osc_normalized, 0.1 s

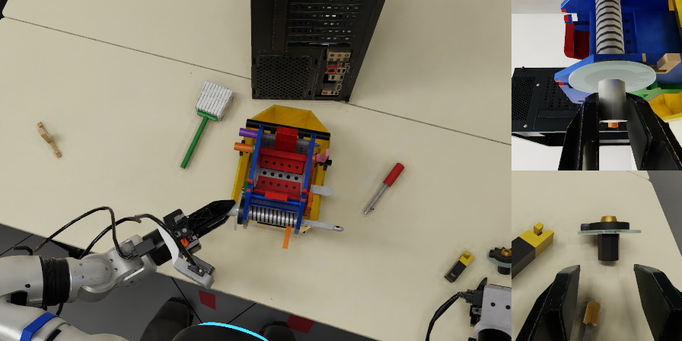R 305 -384 31, 89 -13 -43, 4 -93 36, 42. L 267 72 168, 74 -67 0, 0 0 -100, 18. Camera 81 -28 942, 31 10 -95, 30 -96 0

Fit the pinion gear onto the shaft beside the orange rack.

[0.000, 0.000, 0.000, 0.000, 0.000, 0.000, -0.03, 0.000, 0.000, 0.000, 0.000, 0.000, 0.000, 1.00]
